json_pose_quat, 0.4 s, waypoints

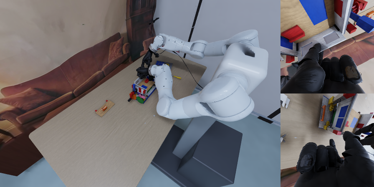R 557 -174 154, -44 73 -53, -73 5 68, 43, tips 1 -124 193, 2 -174 196, -6 -136 119, 4 -135 105, 26 -135 103. L 551 -60 133, 22 -28 -93, 97 20 16, 0, tips 29 146 182, 23 160 180, -2 143 106, 14 142 90, 40 133 86. Camera 75 610 843, 39 -54 -75, -81 -59 0
{"right": {"position": [0.557, -0.174, 0.154], "rotation": [0.027, -0.489, 0.724, 0.485], "gripper": 0.043, "thumb": [0.001, -0.124, 0.193], "index": [0.002, -0.174, 0.196], "middle": [-0.006, -0.136, 0.119], "ring": [0.004, -0.135, 0.105], "little": [0.026, -0.135, 0.103]}, "left": {"position": [0.551, -0.060, 0.133], "rotation": [0.177, 0.630, 0.756, -0.039], "gripper": 0.000, "thumb": [0.029, 0.146, 0.182], "index": [0.023, 0.160, 0.180], "middle": [-0.002, 0.143, 0.106], "ring": [0.014, 0.142, 0.090], "little": [0.040, 0.133, 0.086]}}

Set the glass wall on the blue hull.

{"right": {"rotation": [0.026, -0.490, 0.724, 0.485], "gripper": 0.045, "thumb": [0.001, -0.124, 0.192]}, "left": {"position": [0.550, -0.060, 0.116], "rotation": [0.176, 0.629, 0.757, -0.040], "little": [0.039, 0.133, 0.086]}}
